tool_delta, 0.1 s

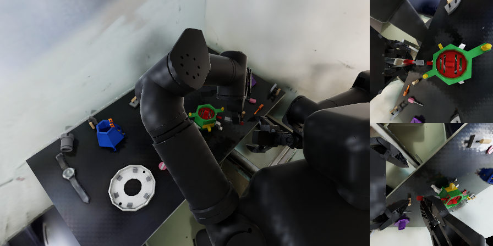R 267 740 444, -45 72 53, 6 -57 82, 94. L 219 676 464, 25 97 -8, 30 1 95, 13. Camera 767, 1 83 56, 100 -1 0

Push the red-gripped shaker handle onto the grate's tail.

R500500500 L502500500499500501487
